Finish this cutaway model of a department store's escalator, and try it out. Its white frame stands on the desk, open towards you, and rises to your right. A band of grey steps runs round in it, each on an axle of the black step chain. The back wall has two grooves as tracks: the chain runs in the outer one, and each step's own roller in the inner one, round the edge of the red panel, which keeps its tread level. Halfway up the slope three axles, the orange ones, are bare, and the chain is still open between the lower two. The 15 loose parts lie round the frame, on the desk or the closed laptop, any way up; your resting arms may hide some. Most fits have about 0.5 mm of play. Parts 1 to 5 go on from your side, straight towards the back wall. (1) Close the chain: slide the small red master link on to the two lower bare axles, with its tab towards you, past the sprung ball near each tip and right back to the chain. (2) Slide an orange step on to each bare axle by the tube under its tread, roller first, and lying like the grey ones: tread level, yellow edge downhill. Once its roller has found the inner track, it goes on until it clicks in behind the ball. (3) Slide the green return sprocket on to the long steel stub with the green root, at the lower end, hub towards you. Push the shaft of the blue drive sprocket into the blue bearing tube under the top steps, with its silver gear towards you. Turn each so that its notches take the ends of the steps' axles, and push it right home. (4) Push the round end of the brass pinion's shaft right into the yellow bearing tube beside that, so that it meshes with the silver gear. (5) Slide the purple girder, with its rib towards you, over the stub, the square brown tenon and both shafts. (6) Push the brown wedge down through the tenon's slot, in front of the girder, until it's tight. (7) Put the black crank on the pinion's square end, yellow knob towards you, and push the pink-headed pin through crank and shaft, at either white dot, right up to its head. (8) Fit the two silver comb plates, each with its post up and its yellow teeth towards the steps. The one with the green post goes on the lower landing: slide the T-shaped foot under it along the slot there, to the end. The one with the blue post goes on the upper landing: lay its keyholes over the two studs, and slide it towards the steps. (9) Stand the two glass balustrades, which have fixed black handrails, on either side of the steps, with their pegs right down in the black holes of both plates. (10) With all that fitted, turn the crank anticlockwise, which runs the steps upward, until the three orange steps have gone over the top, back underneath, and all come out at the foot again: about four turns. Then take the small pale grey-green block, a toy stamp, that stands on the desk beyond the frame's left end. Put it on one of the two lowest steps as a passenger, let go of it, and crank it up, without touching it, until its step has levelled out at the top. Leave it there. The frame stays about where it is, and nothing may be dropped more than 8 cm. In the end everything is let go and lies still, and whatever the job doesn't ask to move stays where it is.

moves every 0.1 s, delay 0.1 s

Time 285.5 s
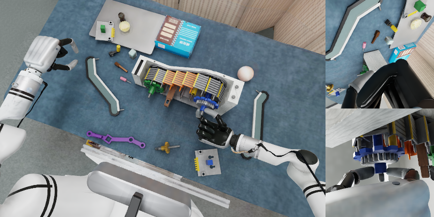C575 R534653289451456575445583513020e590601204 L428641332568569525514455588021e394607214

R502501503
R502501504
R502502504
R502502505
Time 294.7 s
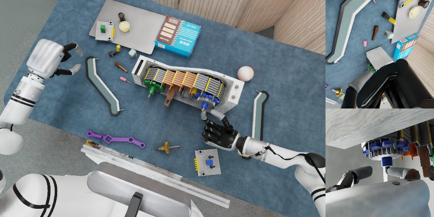C575 R540649285449457574448585514027e593597201 L433639326568569526529442576026e379578263

R509481492502499495500 L509499490506506502500
R508471494503498492500 L509498489507507502500
R511465495504497490500 L511498486508509502500
R508480497502498494500 L507499491506506501500
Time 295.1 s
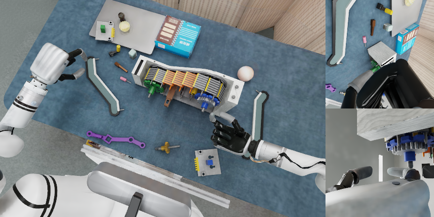C575 R544639283443459571456589516027e598587195 L437638321568569526539436567026e379582263

R507479497502499494500 L508500491506505501500
R507471496503498492500 L510499489507507502500
R510465497504497491500 L512499486508509502500
R507478498502499495500 L507499491506506501500
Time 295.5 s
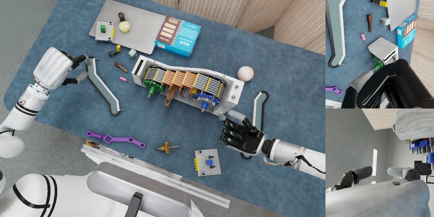C575 R547628282437462568465592519027e601576193 L440638318568568526547432556026e380585263

R506478498502499494500 L508500491506506501500
R507471497503498492500 L510500489508507502500
R510464498504498491500 L513499487509509502500
R506479498502499495500 L508499491505506501500
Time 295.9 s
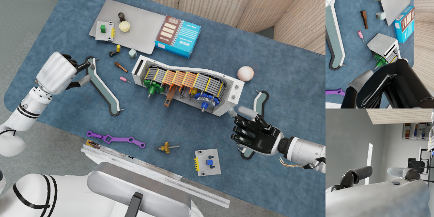C575 R550617281432465565474594523027e602564191 L444637314569567527554428544026e382588263

R506479497502498493500 L508500491505505502500
R508471496503497490500 L510500489508507502500
R511465497505497489500 L513500486509510502500
R512467496505497487500 L514500485510511503500
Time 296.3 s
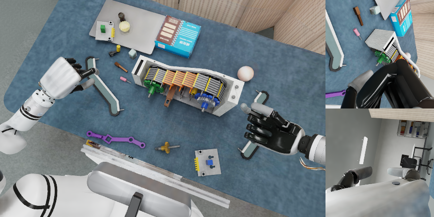C575 R553607281427470561483595526027e601554189 L447637311569567527559426533026e383590264

R513467495505496485500 L515499483511511503500
R510476496504497489500 L511499487508508502500
R511479496504497489500 L512500485509509502500
R515477495505496485500 L515500482512512503500
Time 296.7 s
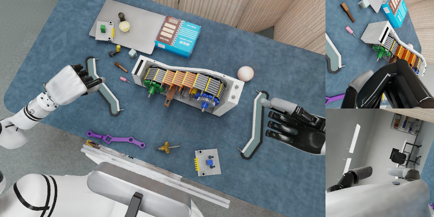C575 R558595279419480555500594534027e596540185 L453637305569567528566426512026e386593266

R517476496507496483500 L518500479513514503500e506506503
R517479495507496483500 L518500480513514503500e505504503
R517483495506496483500 L517501481514513504500
R517486496506496482500 L517501481514513504500
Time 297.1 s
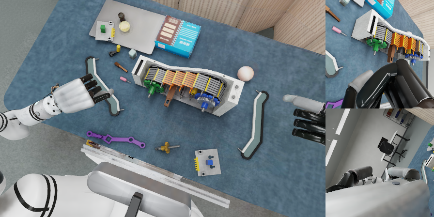C575 R564585278412495548520587545027e591532181 L460637297570566527571431485026e389594269

R518489496506496482500 L517501480513514504500
R517492495506496483500 L517502480513514504500
R517495495506496483500 L516504480513513504500
R517496495507496482500 L516505480513513504500
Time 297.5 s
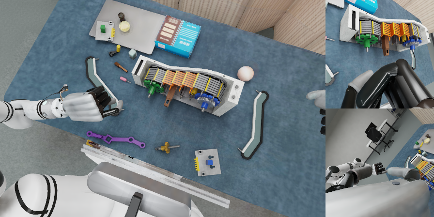C575 R572582277411513543537575555027e587528177 L467637289571564527569441459026e392592274

R517498495507496482500 L516507480513514505500
R517500495506496483500 L516508480513514505500
R518501495506496483500 L516510480513514504500e509495511
R518502495507496483500 L516512480513514504500e509495511
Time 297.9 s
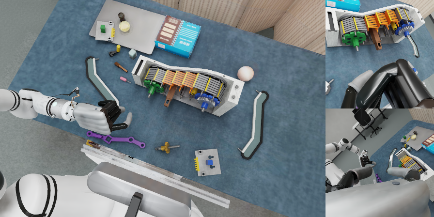C575 R578581275413531539550557565027e584529171 L474640281572565525562456436026e396590280

R517504495507496483500 L517513481514513504500
R517505495507496482500 L517515480514513504500
R517507495507496482500 L516519481514513504500
R517508495507496483500 L516523481514513504500
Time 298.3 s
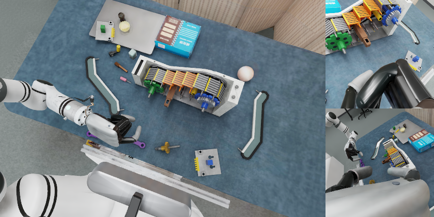C575 R585583274421548538557535574027e582533165 L481646274573564525551474418026e401589285

R516510495506496484500 L516526480513513504500
R516511495506497485500 L515529481512512504500
R511509496504498490500 L511521486508508503500
R511510497504498490500 L510523488508508503500
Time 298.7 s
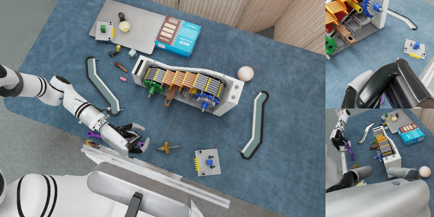C575 R591587273430559539559517579027e580537160 L487656267573564525539491408026e408590289

R512513497505497488500 L512528486510510503500
R511513496504498489500 L511526486509509503500
R511515496504498489500 L511526487508508503500
R512519496504497488500 L512530486509509503500
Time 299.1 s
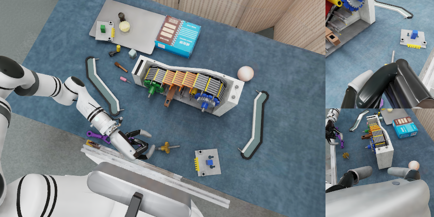C575 R595592272439567542557501582027e580543156 L491666263573564523527504404026e415593290

R511518496504497489500 L512527487509508502500
R511523496505497488500 L506514492505505501500
R513530496506496485500 L502504498
R509523497504498490500
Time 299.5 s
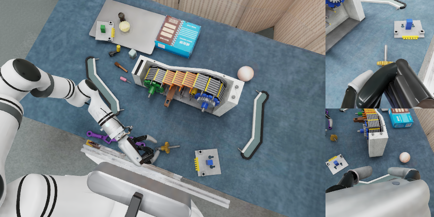C575 R601602270451575544551484585027e580554153 L495673259574564523520512403026e420595291

R508522499504498492500
R511529498504497489500e498526499
R511533496504498491500
R510532497505498491500
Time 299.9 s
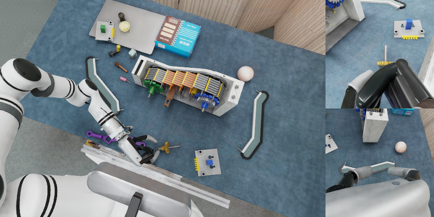C575 R605612270459578547545472585027e579566152 L495673260574564523520512403026e420595291

R510533498505497489500
R508531498504497490500
R504520499502498494500
R504515499502499495500
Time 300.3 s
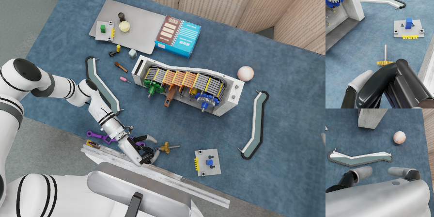C575 R608624269468580550538462585027e580574153 L495673259574564523520512403027e421595291

R505515499503499494500
R505517498502499495500
R503513499501499496500
R503510499501499496500
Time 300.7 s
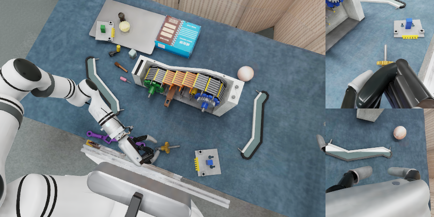C575 R610629269473581553533457584027e581578155 L495673259573564523520512403027e421595291

R503509500501499497500
R502509499501499498500
R502508499501499498500
R502508499500500497500
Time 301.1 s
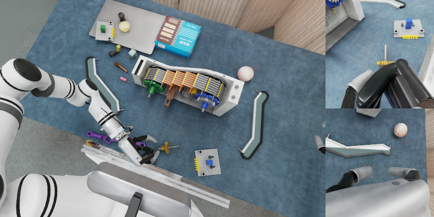C575 R611632268475581554530454583027e581581156 L495673259573564523520512403027e421595291

R501506500
R501504500
R501503499
hold
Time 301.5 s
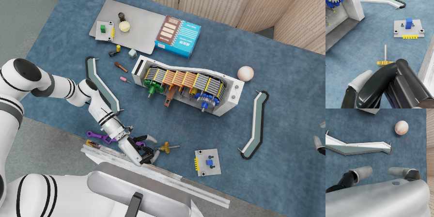C575 R612633268477581554530453583027e581582157 L495673259573564523520512403027e421596290

hold
L505509498501501500500
L510517496502502501500
L511516494502502501500
L509512496
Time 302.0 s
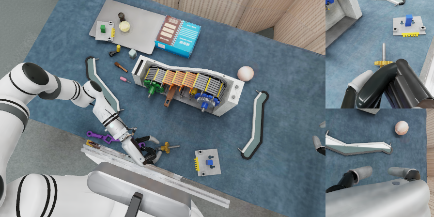C575 R612633268477581554530453583027e581582157 L498678259573564523518515403027e424599289

L507510498
L506508498
L505505498
L504504499
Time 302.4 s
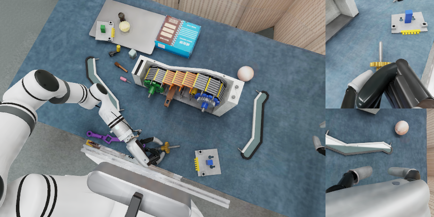C575 R612633268477581554530453583027e581582157 L500682258573564523518515403027e428602287

L504504499
L505504499
L503502499
L502501500500501499494
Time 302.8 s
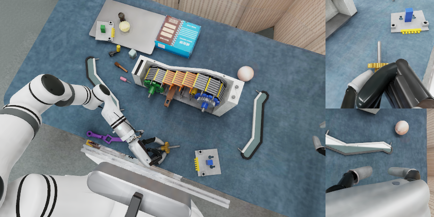C575 R612634268477581554530453583027e581582157 L501684258573564523517515403027e430604286

L502500500500501499494
L502500499499500500491
L501500499499500500493
L501500500500500500480
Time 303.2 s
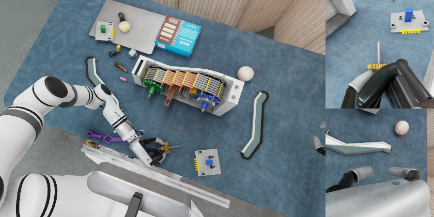C575 R612634268477581554530453583027e581582157 L502684259573564523517515403020e431605285

L501499500500500500482
L500499500500500499488
L500499500500500499488
L500499500500500500488
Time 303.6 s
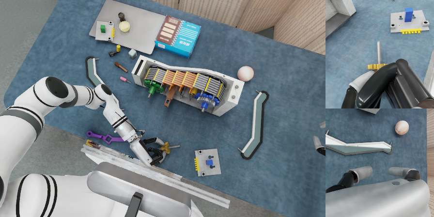C575 R612634268477581554530453583027e581582157 L502685259573564523517515403016e431605285

hold
hold
hold
hold
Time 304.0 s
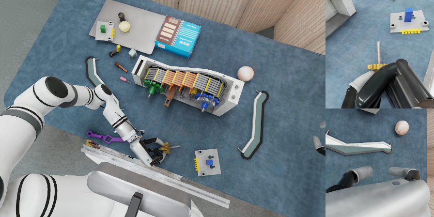C575 R612634268477581554530453583027e581582157 L502684258573564523517515403016e430604286

L500490500
L500481500
L500487502
L500497503
hold
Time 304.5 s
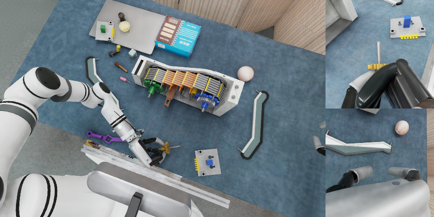C575 R612634268477581554530453583027e581582157 L502680258573564523517515403016e428600289

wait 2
L502487502498497500490
L504474505496494499490
L507476511493489499490
L508485514492486500490
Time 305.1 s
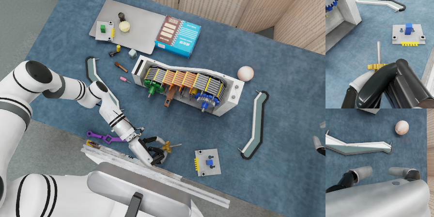C575 R612634268477581554530453583027e581582157 L504672260572565525525509404016e424597290

L509489514491485500490
L509488513491485499490
L509488513491485499490
L509489513490485500490
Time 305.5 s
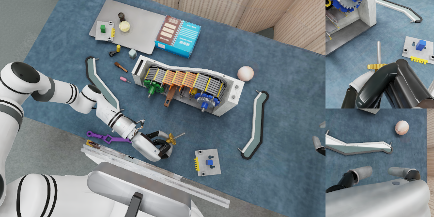C575 R612634268477581554530453583027e581582157 L507667266567568531545497411016e418597289

L509489514491484500490
L509488514491484500490
L508488513491485500490
L508489514491485500490
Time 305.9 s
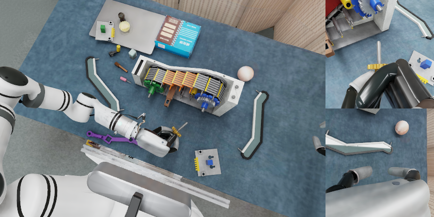C575 R612634268477581554530453583028e581582157 L511662271560572535563485424016e412598285

L509489513491485500490
L509489513491484500490
L508489513491484499490
L508489513490485500490
